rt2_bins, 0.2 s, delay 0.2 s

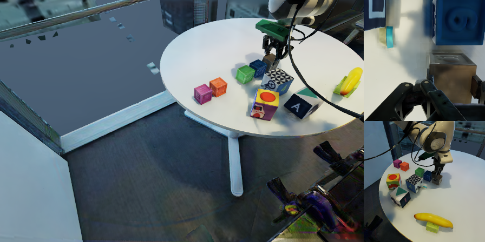R 686 -282 48, 2 2 -100, 100 -1 2, 49. Camera 250 416 526, 57 -28 -78, -50 -86 -6

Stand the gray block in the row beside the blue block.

0 128 128 127 128 128 128 230
